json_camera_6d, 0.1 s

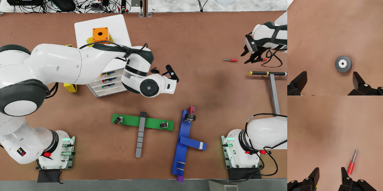R 606 -221 1026, -12 34 93, -23 -92 31, 47. L 106 -93 967, 26 -18 95, 53 85 2, 89. Camera 1039, -1 -36 -93
{"right": {"position": [0.606, -0.221, 1.026], "rotation": [-0.965, 0.183, -0.187, -0.234, -0.923, 0.306], "gripper": 0.047}, "left": {"position": [0.106, -0.093, 0.967], "rotation": [0.810, -0.496, -0.312, 0.527, 0.850, 0.018], "gripper": 0.089}}

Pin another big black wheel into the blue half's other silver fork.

{"right": {"position": [0.643, -0.243, 1.041], "rotation": [-0.959, 0.157, -0.234, -0.229, -0.920, 0.319], "gripper": 0.048}, "left": {"position": [0.110, -0.068, 0.987], "rotation": [0.681, -0.633, -0.368, 0.672, 0.740, -0.031], "gripper": 0.089}}
